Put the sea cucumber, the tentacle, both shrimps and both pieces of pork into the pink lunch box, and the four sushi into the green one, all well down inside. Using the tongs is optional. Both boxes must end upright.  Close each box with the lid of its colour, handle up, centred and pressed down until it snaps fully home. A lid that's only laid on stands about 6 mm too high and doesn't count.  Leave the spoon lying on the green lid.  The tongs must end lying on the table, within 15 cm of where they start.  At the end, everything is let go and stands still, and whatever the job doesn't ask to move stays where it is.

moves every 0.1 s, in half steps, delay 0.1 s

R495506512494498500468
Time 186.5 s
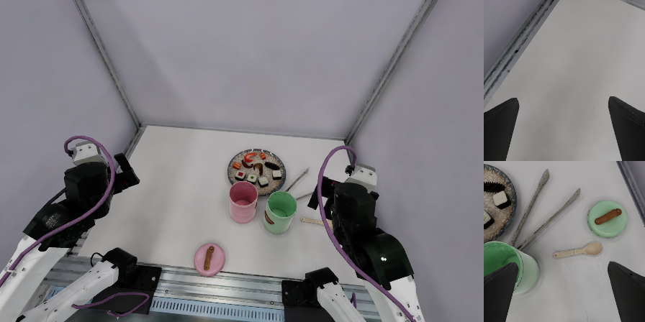C551 R574638325527548583594506466089 L407633348466533588592492539090

R490514525490496501468
R476530556476492502478
R466542583464486503500
R455550612456480507500
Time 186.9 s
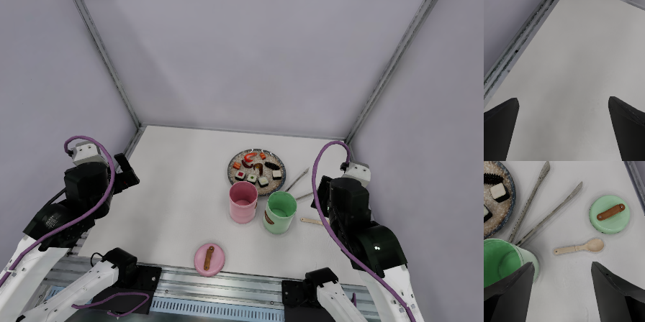C551 R573641327526552581594505466057 L407633348466533588592492539090

R448550628457476511500
R442550637465474515500
R441550641469472516500
R441560641473468514500
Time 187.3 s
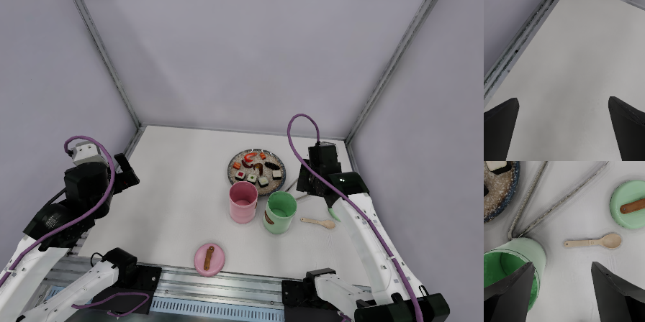C551 R567653344519576562596497474057 L407633348466533588592492539090

R445562643477466514500
R445574643479464512500
R447586641481462510500
R450588634485464509500
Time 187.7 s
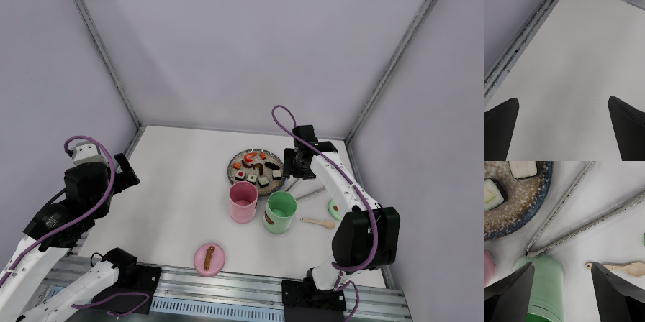C551 R558670367505590544600499490057 L407633348466533588592492539090

R454584626487466509500
R462564605493472509500
R469548591496476506500
R479526560500482504500
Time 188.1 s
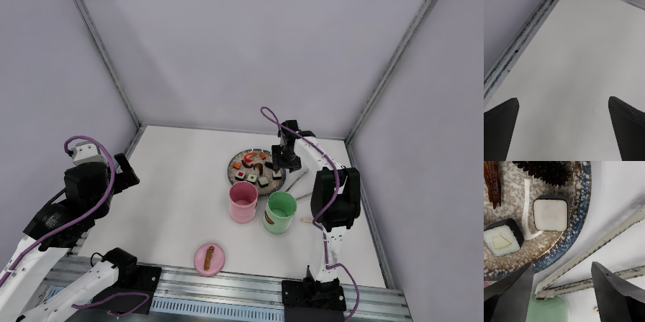C551 R552687385496594534600502505057 L407633348466533588592492539090

R485512543502488504500
R490500523502492502500
R495492514
R495490510
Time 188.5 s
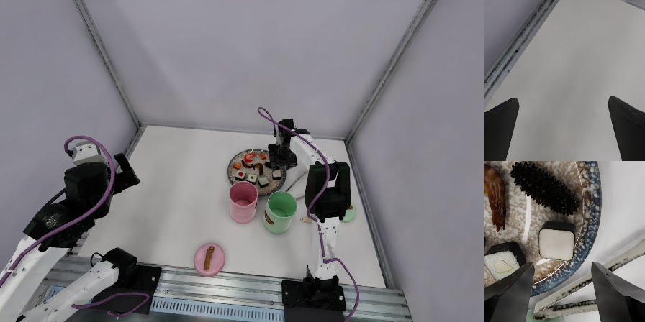C551 R550691391494594533600503509057 L407633348466533588592492539090

R499490508
R499490508
R499490508
R497490508
R497490508
R497490508
R499492508
R499492508
R499490508
R499492508
R497492508
R497490508
R497492508
R499492508
R499492508
R499492508
R499492508
R498492506
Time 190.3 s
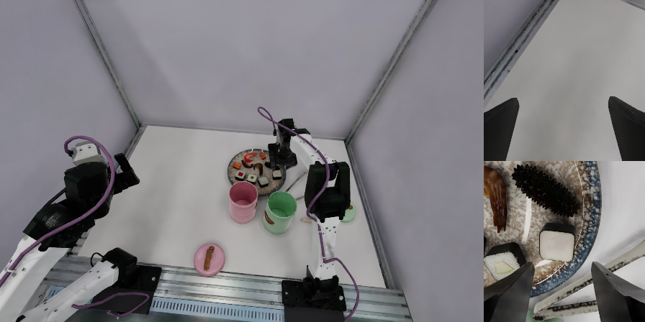C551 R550690392494594533599503510057 L407633348466533588592492539090

R498496502
hold
hold
hold
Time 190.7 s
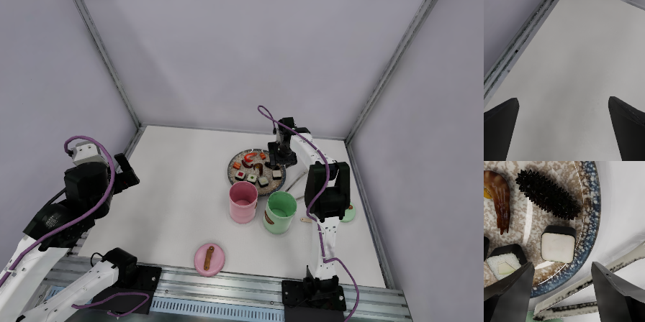C551 R550690393493594534599503511057 L407633348466533588592492539090

hold
hold
hold
hold
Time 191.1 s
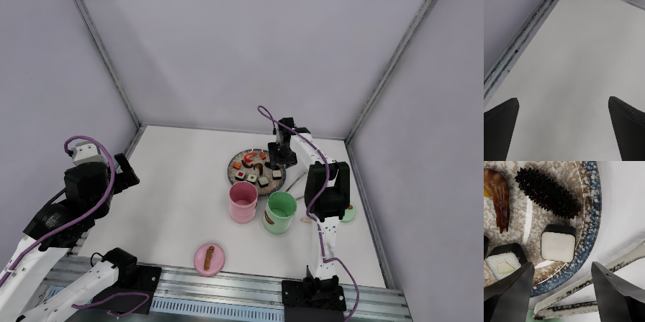C551 R550690392493594534599503511057 L407633348466533588592492539090

R498510498500506500500
R496520496500510500500
R494536494500516500500
R493552490500522502500
R493564490498518500500
R494566496500514500500
R494554504504510498500
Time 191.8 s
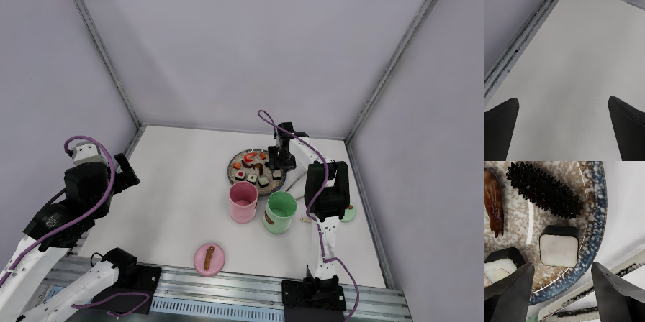C551 R550695390494595532600505506057 L407633348466533588592492539090

R494546502504508498500
R494530502504506498500
R494518502504506498500
R494514500504506498500
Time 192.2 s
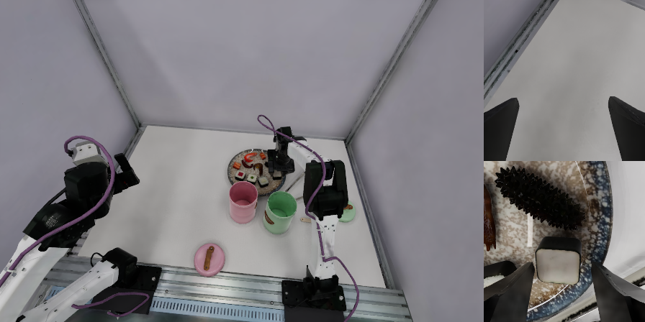C551 R549701391494594533600505504057 L407633348466533588592492539090

R496514496502506498500
R496514494
R496514494
R496514494
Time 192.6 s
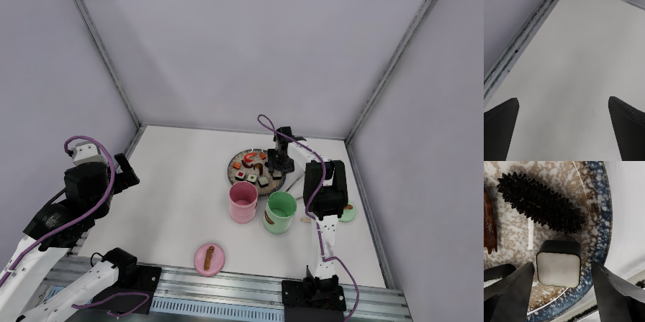C551 R549701392494594534600505503057 L407633348466533588592492539090

R495514492
R495514492
R496514494
R495514492
R495514492
R495514492
R495514492
R495514492
R496510494
R498504496
R504502498
